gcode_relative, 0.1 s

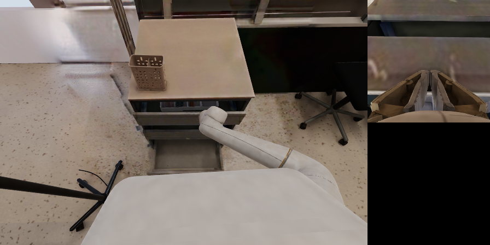R 621 -122 623, 52 -3 -85, 4 100 0, 0. Camera 171 29 1454, 46 -3 -89, -6 -100 0

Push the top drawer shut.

G91 G1 X1.4 Y0.0 Z0.0
